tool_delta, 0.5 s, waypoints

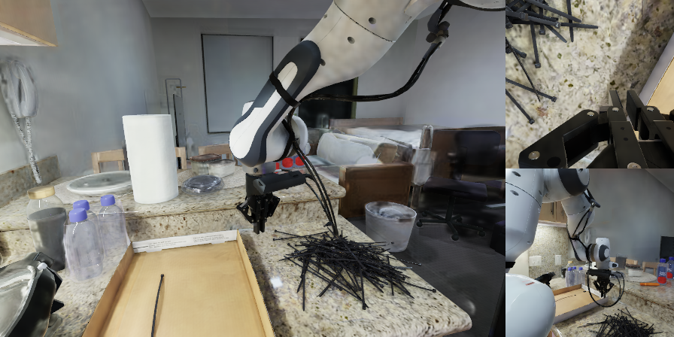R 12 337 634, -2 100 4, -83 1 -56, 13. Camera 426, 0 25 97, 100 2 0

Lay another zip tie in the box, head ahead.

R550314517498506460501
